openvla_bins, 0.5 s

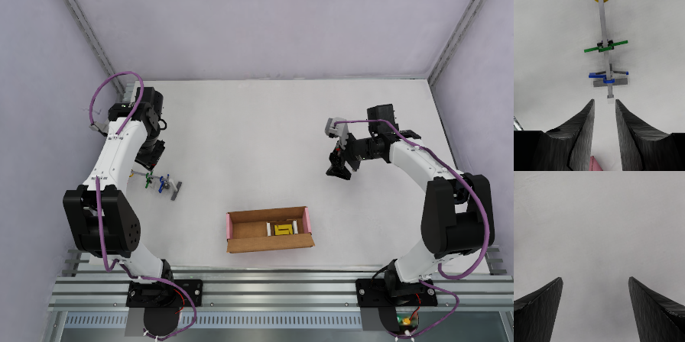R 216 -25 981, -71 9 70, 34 -82 46, 65. L -296 -17 936, -41 32 85, 36 -81 47, 20. Camera 946, -4 -50 -87

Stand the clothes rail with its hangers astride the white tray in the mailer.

128 128 128 128 128 128 196 108 131 138 128 117 115 63
